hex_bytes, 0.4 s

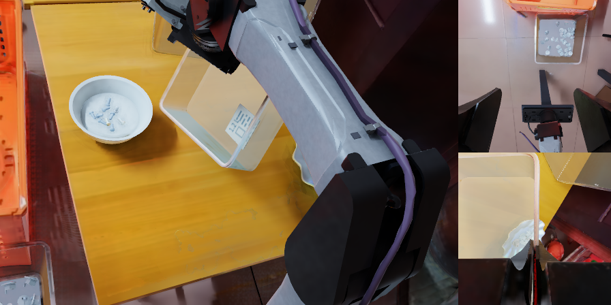R 153 482 490, 20 76 62, 39 -64 66, 3. L -340 394 178, -14 88 45, 95 0 31, 87. Camera 704, 24 81 53, 96 -29 0

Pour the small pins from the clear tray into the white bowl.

5AC81C94C90396DB16FFF800800800800800800000
